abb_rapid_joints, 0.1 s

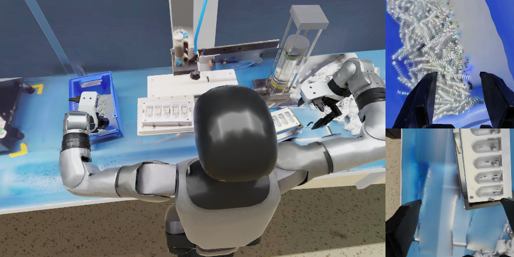R joints -90 -102 88 17 37 -20 92, 214 -287 154, -6 30 -95, 99 16 -1, 81. L joints -21 76 2 14 -49 60 -28, 297 353 54, 56 -7 -83, -13 -99 0, 42. Camera -185 74 740, 54 -3 -84, -6 -100 0
T_ROB_R: MoveAbsJ [-90.2,-101.9,87.8,16.6,36.9,-20.1,91.5], vmax, fine, tool0;
T_ROB_R: g_MoveTo 80.9;
T_ROB_L: MoveAbsJ [-20.8,75.8,2.0,13.9,-48.8,59.6,-28.3], vmax, fine, tool0;
T_ROB_L: g_MoveTo 41.6;

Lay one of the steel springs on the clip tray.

T_ROB_R: g_MoveTo 81.4;
T_ROB_L: MoveAbsJ [-20.5,74.7,1.2,14.7,-47.9,57.9,-28.2], vmax, fine, tool0;
T_ROB_L: g_MoveTo 41.2;
